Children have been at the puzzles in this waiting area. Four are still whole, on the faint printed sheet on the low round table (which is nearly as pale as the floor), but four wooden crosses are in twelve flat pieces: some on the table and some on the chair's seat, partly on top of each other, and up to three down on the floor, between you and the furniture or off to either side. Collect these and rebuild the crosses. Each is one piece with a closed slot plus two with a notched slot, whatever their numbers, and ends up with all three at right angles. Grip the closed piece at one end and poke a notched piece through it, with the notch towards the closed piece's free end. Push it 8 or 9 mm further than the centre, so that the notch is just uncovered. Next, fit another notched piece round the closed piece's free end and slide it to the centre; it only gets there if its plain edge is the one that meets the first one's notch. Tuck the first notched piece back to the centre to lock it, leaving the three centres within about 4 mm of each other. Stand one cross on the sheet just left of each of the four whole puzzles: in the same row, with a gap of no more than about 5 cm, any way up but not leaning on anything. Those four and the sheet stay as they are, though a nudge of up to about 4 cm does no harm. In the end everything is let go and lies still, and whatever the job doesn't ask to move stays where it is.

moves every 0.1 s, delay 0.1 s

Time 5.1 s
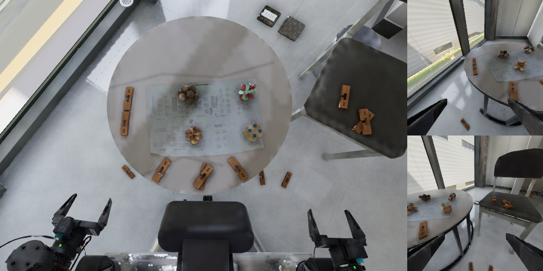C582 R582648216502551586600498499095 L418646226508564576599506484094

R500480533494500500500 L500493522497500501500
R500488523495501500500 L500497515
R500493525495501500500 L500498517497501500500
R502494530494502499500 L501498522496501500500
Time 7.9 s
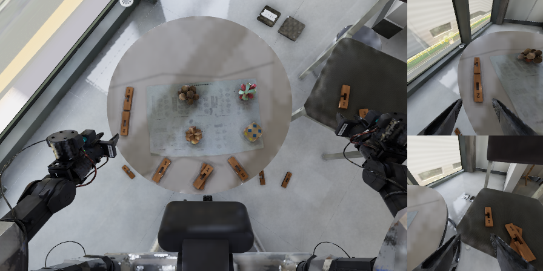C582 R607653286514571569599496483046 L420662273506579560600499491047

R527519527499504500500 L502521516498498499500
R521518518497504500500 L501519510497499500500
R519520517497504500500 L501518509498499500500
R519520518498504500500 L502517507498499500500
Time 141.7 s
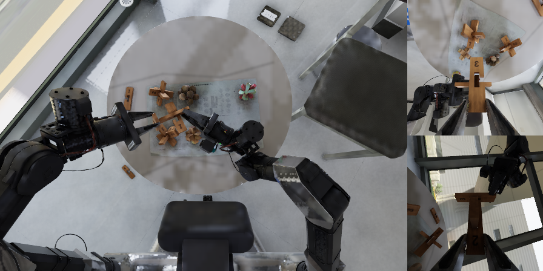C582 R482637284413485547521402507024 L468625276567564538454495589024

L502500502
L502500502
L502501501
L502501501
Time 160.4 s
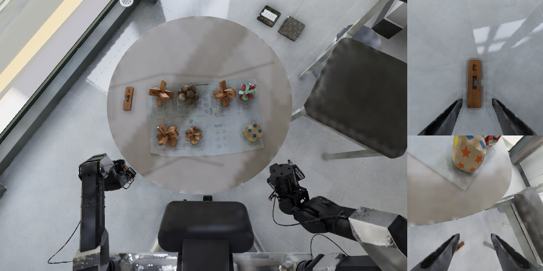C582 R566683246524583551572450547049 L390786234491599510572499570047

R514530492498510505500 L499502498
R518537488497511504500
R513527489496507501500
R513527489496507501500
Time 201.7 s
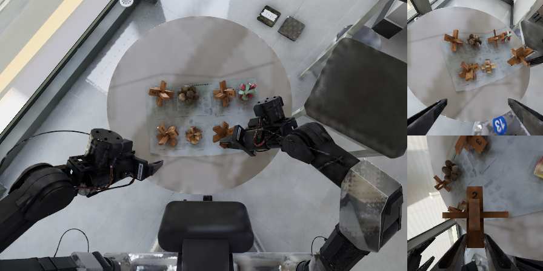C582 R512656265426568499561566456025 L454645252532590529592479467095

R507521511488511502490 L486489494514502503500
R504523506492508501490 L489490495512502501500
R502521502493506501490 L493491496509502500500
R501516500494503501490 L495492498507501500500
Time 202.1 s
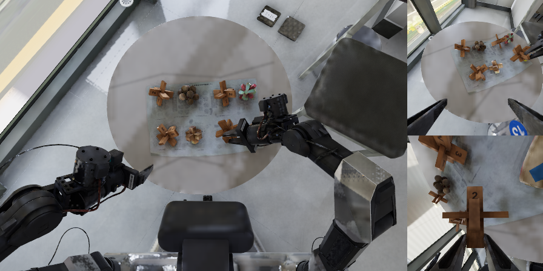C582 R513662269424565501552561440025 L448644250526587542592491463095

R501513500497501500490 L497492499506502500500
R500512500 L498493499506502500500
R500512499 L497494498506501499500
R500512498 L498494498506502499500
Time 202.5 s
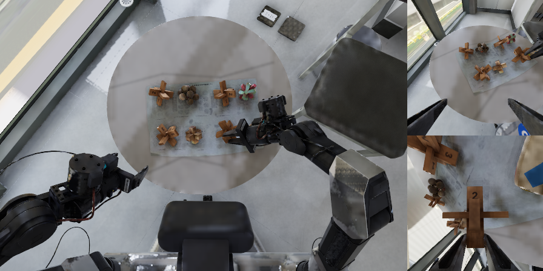C582 R514665269424565501551560439024 L445643250523585547592496461095

R500512498 L496493499507502500500
R500510498 L498493500506501499500
R500507499 L501494499503501498500
R500505499 L504494500502501497500
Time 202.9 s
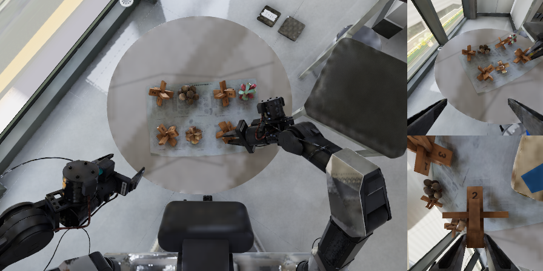C582 R514668269424565501551560438025 L443643249521583551592501460095

R500504499 L505495501502501497500
R500503499 L504496501
R499503499 L504495501
R499503499 L503497501
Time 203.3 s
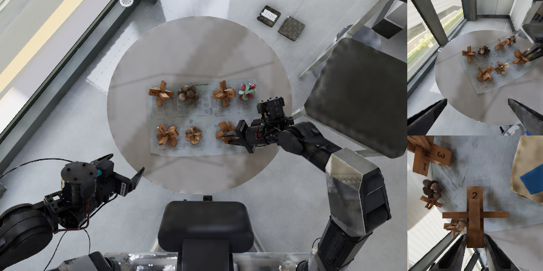C582 R514668269424565500551560438025 L443642249522582552592500460095

R499503499 L503498501
R500502499 L502498501
hold
hold
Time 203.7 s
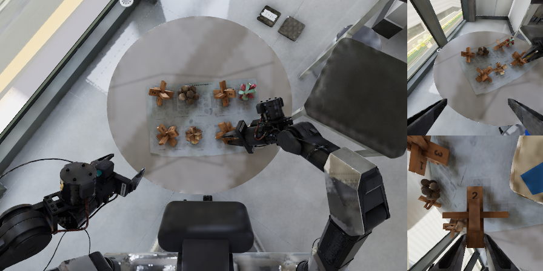C582 R514669269424565500551560438025 L444642249524582552591499459095

hold
hold
R500500500500500500526
R500500500500500500526
R500500500500500500521
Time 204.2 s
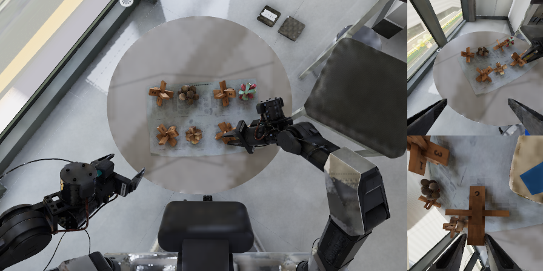C582 R514669269424565500551560438045 L444642249524582552591499459095

hold
hold
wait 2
R506493500
R512485500
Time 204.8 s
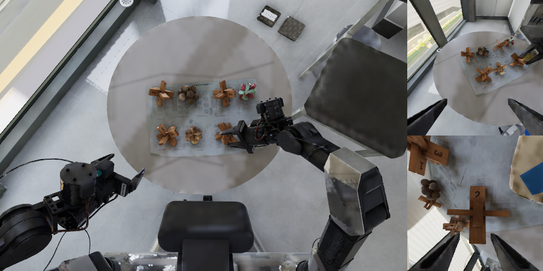C582 R514669268424565499551560438048 L444642249524582552591499459095

R520474500
R524462502
R527456498
R528454494
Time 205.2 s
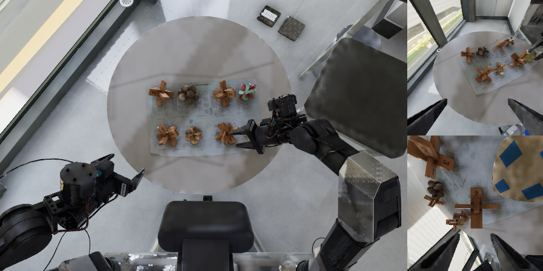C582 R522658267424565498552558438048 L444642249524582552591499459095

R524459492
R519465493
R510480496
R504491499
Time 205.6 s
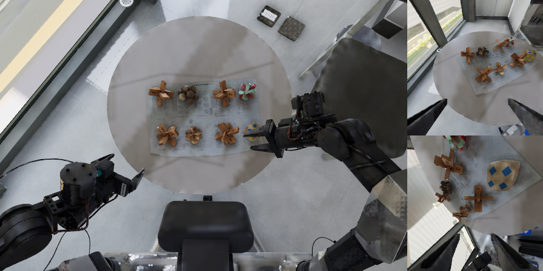C582 R529646264424565500551559438048 L444642249524582552591499459095

R501497500
hold
hold
hold
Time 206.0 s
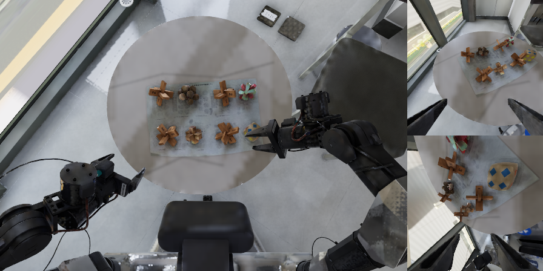C582 R530646264424565500551560438048 L444642249524582552591499459095

hold
hold
hold
hold
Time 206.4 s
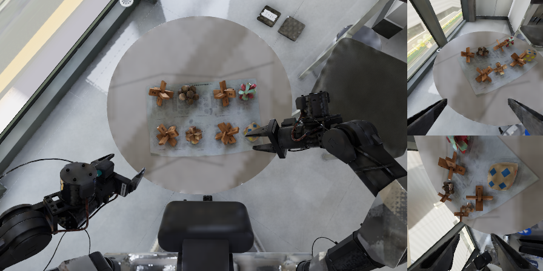C582 R530646264424565500551560438048 L444642249524582552591499459095

hold
hold
hold
hold
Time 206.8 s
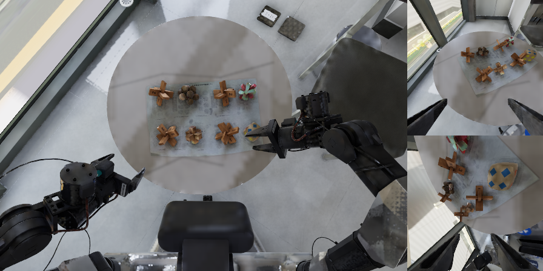C582 R530646264424565500551560438048 L444642249524582552591499459095

hold
hold
hold
hold
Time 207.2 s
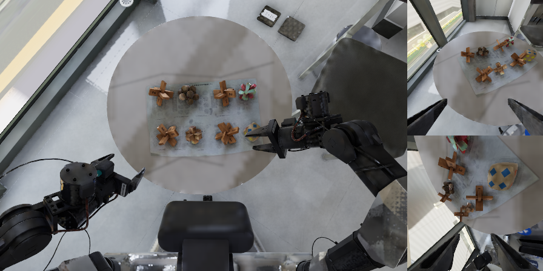C582 R530646264424565500551560438048 L444642249524582552591499459095

done
